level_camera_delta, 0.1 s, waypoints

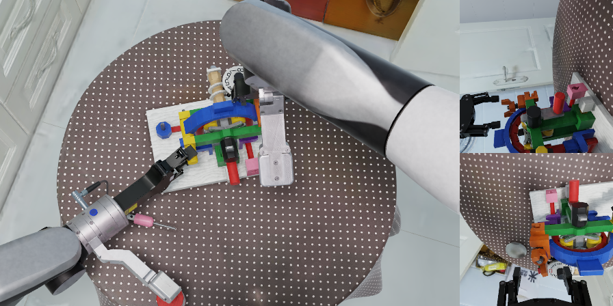R 53 870 383, 4 98 18, -100 5 -7, 58. L -67 953 315, 75 13 65, -16 99 -3, 16. Camera 1075, 0 95 32, 100 0 0

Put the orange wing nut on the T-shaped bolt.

R503497501497436499501 L501500500500501500484
